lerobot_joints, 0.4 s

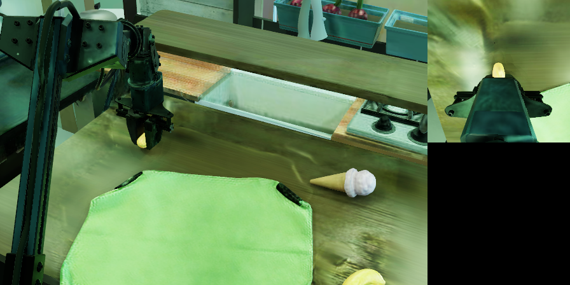R joints 22 43 -20 0 66 21, 406 162 24, 2 0 -100, 0 -100 0, 18. Camera -200 -296 515, 73 41 -55, 49 -87 0
{"j1.pos": 21.7, "j2.pos": 42.7, "j3.pos": -19.8, "j4.pos": 0.4, "j5.pos": 66.2, "j6.pos": 20.8, "grip.pos": 32}

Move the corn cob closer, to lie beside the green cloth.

{"j1.pos": 21.3, "j2.pos": 43.6, "j3.pos": -18.7, "j4.pos": 0.8, "j5.pos": 63.7, "j6.pos": 21.8, "grip.pos": 0}
